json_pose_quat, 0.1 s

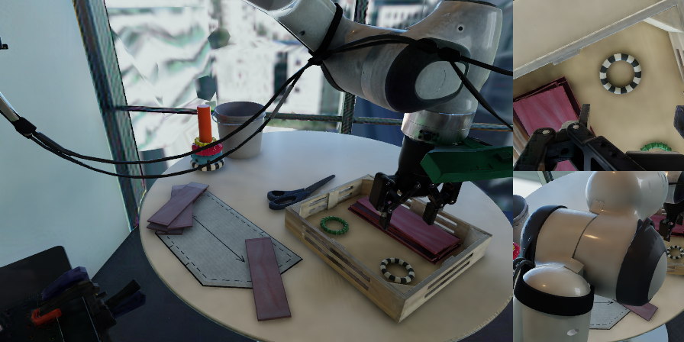R 689 -242 111, -1 1 -100, -87 49 1, 80. Camera 202 -431 463, 54 69 -47, 78 -62 -1
{"arm": {"position": [0.689, -0.242, 0.111], "rotation": [0.004, 0.504, -0.863, -0.005], "gripper": 0.080}}

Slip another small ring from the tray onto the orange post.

{"arm": {"position": [0.688, -0.245, 0.104], "rotation": [0.002, 0.503, -0.864, -0.004], "gripper": 0.079}}
